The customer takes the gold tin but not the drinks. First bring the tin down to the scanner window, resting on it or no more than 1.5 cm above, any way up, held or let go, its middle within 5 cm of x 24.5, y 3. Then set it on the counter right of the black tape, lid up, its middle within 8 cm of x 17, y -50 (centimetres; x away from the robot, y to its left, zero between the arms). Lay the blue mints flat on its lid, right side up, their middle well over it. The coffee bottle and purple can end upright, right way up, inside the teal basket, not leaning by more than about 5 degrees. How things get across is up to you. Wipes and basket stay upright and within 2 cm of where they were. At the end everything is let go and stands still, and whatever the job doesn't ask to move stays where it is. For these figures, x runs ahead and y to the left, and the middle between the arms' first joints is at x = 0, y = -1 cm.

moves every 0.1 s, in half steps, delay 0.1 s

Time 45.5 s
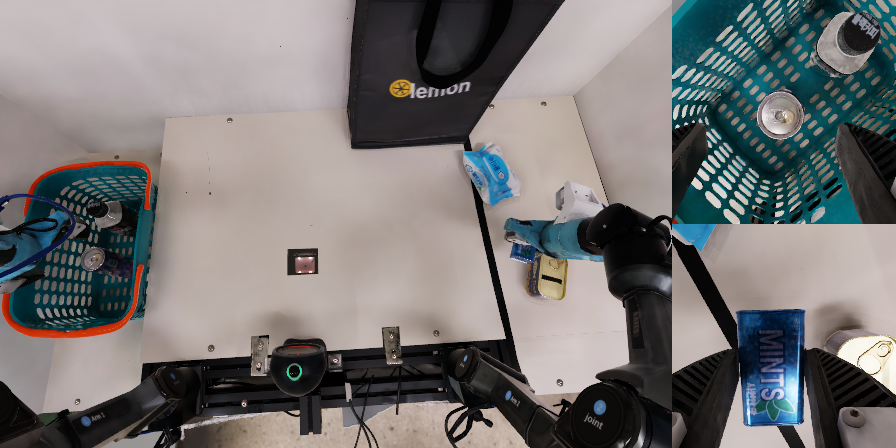C573 R600657287507598519594500465042 L363654282478596518564500576085

R573512427496494502490
R554522442498494502490
R541532453
R522538471
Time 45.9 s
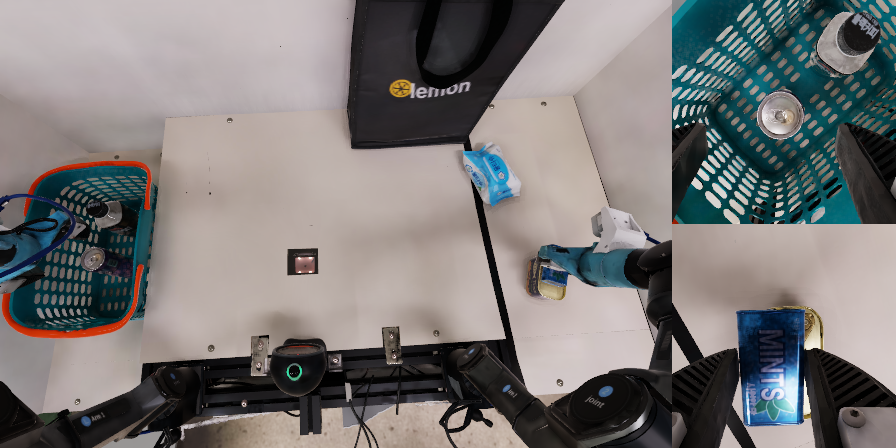C573 R612658275506598519595500469042 L363654282478596518564500576085

R511540485
R504530494
R502520496
R502514496
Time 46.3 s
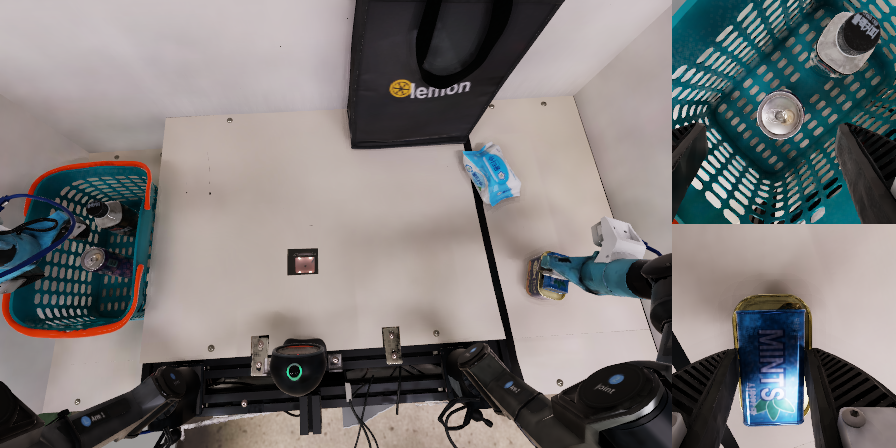C573 R613661274505598519595501470042 L363654282478596518564500576085

R502514496
R502514496
R502514496
R500510496
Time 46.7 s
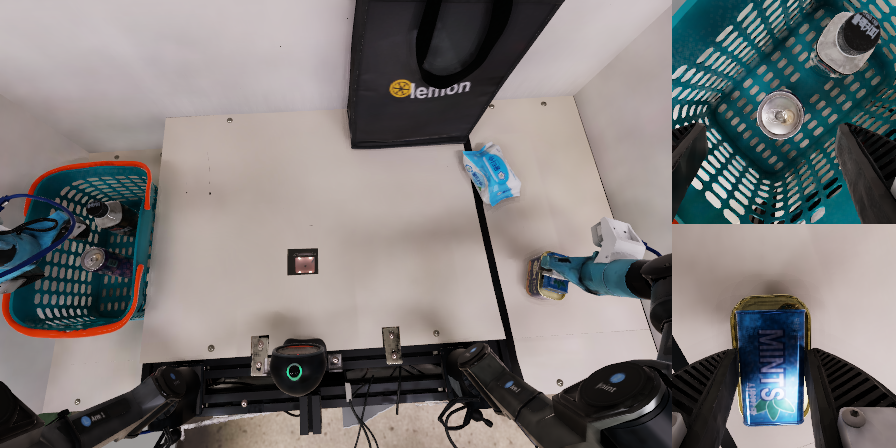C573 R614662274505598519595501470042 L363654282478596518564500576085

R500508498
R498508498
R498508498
R498508498
R498506498
R498506498
R498508498
R498508498
R498506498
R498506498
R498506498498500500522
R498506498498500500522
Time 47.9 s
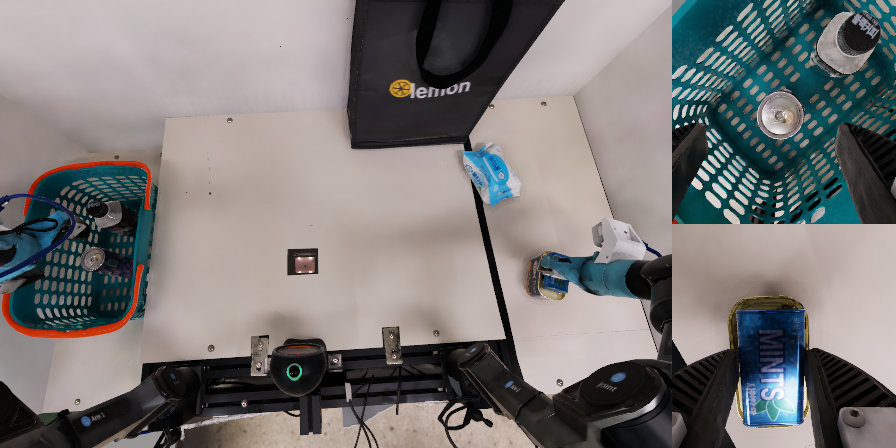C573 R614662274506598520595501469043 L363654282478596518564500576085

R498506498498500502518
R500496500
R502490502
R502490502
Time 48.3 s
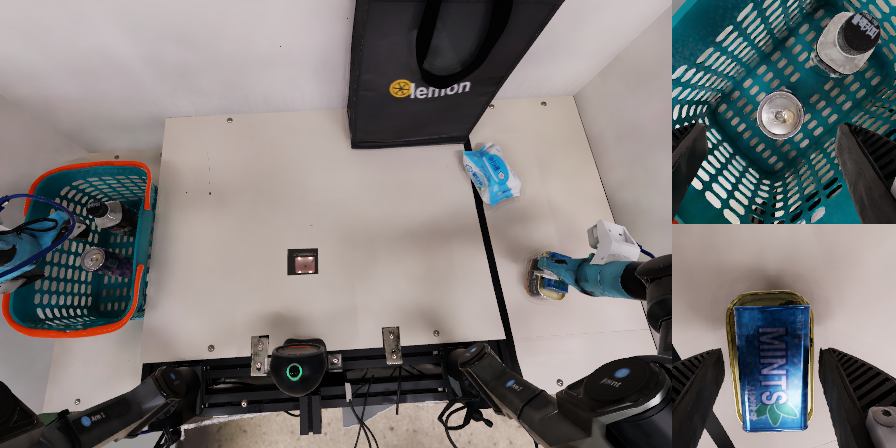C573 R614664273504598519595502469063 L363654282478596518564500576085

R502492502
R500464500
R500438500
R498408500502500496500
R496392496502500494500
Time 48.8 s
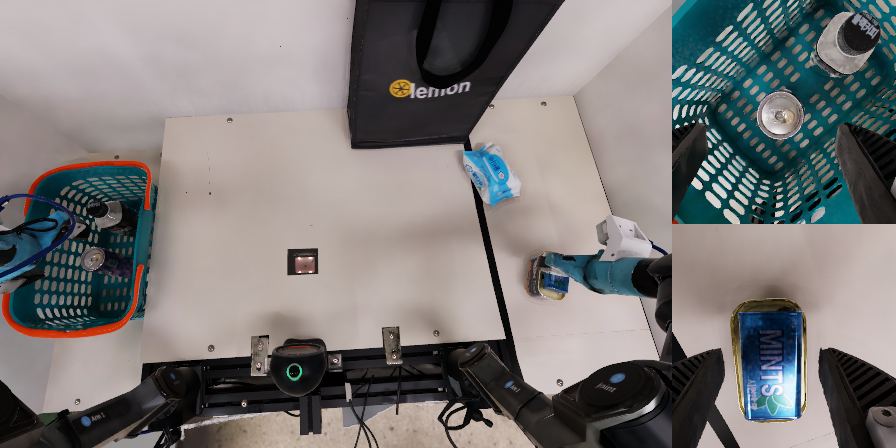C573 R614656274506598520595501469063 L363654282478596518564500576085

R496406494502500494500
R494426494502500496500
R496460496
R498480496
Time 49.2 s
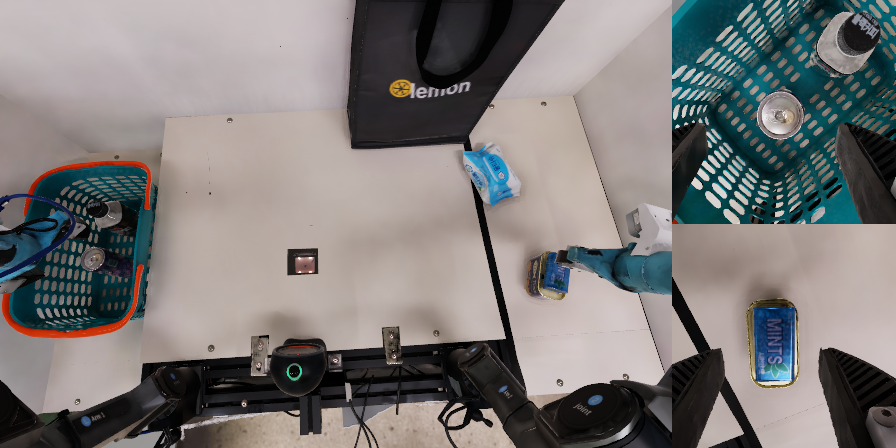C573 R614643274508597522595499470063 L363654282478596518564500576085

R498492496
R500496496
R500496496
R500496496
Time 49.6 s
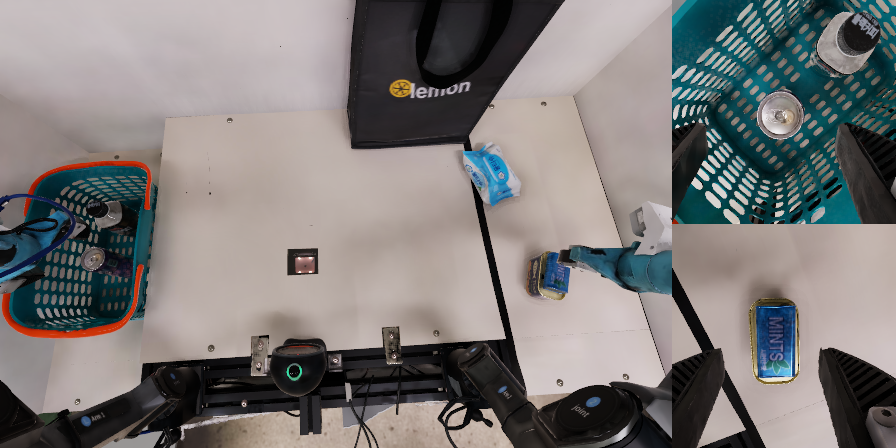C573 R614643274507597521595499470063 L363654282478596518564500576085

R500496498
hold
hold
hold
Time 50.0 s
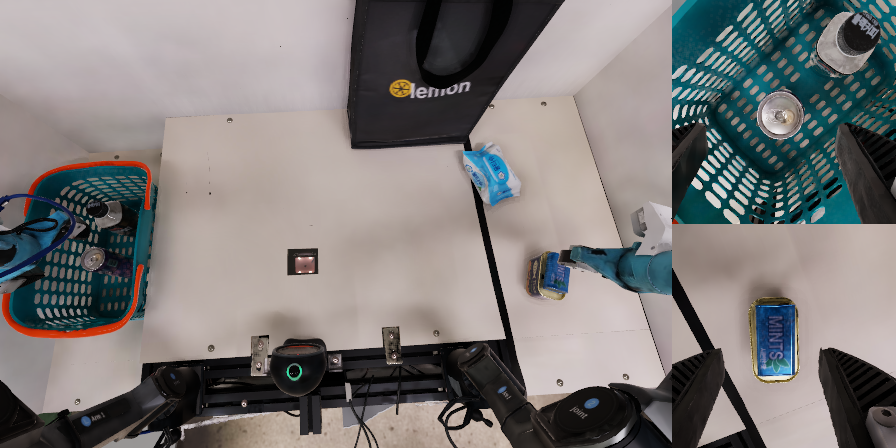C573 R614642274508597521595499470063 L363654282478596518564500576085

hold
hold
hold
hold
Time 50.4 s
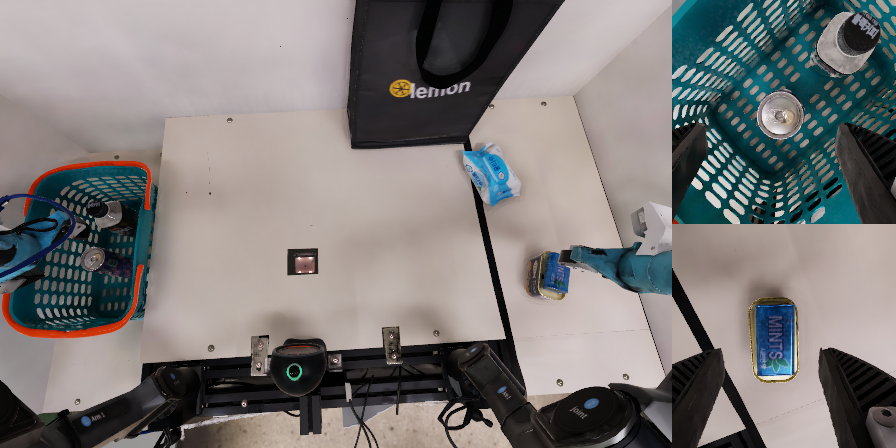C573 R614642274508597521595499470063 L363654282478596518564500576085

hold
hold
hold
hold
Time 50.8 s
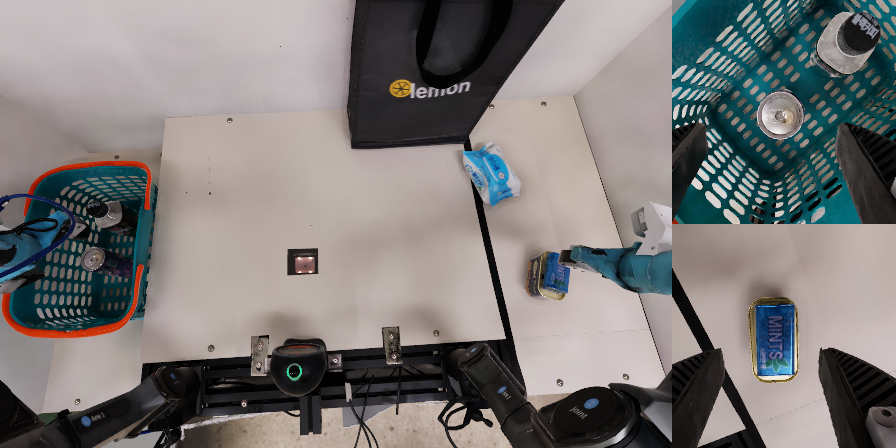C573 R614642274508597521595499469063 L363654282478596518564500576085

hold
hold
hold
hold
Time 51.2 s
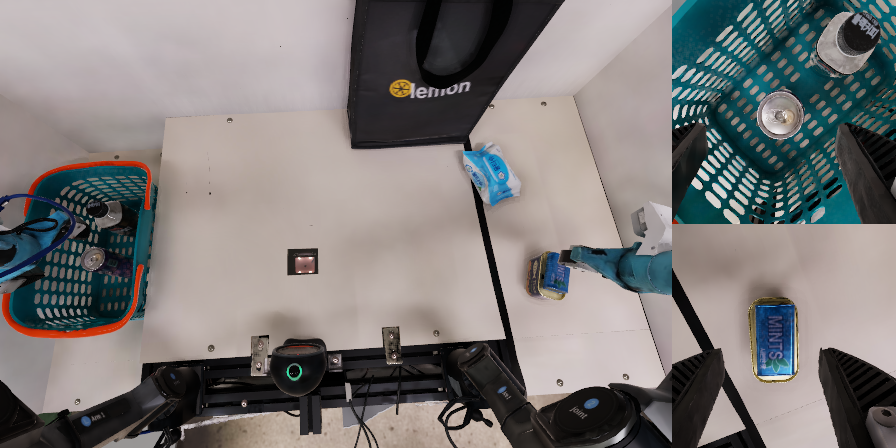C573 R614642274508597521595499469063 L363654282478596518564500576085

done
